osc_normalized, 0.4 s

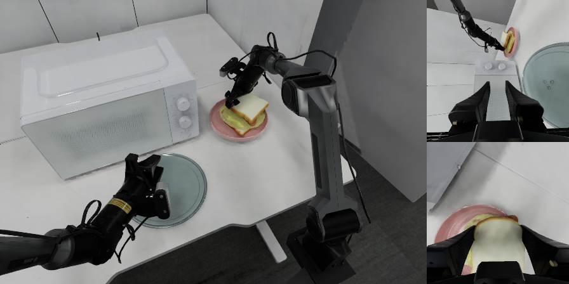R 542 -357 70, 34 15 -93, 49 -87 4, 89. L 281 -5 190, 71 -68 -21, -24 5 -97, 30. Camera -112 21 727, 58 -26 -77, -40 -92 0

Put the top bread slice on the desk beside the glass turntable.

[-0.005, 0.003, 0.038, 0.000, 0.000, 0.000, -0.76, 0.000, 0.000, 0.000, 0.000, 0.000, 0.000, 0.40]
